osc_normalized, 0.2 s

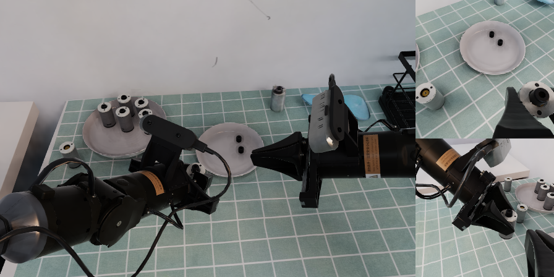R 327 -25 184, 26 91 -32, 96 -28 0, 0. L 350 72 115, 64 -43 -63, -55 -83 0, 30. Camera 18 36 566, 67 3 -74, -1 -100 -5

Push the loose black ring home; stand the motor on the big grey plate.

[0.024, 0.129, -0.037, 0.004, -0.007, 0.063, 1.00, -0.065, -0.131, -0.012, -0.004, -0.012, -0.095, 0.72]
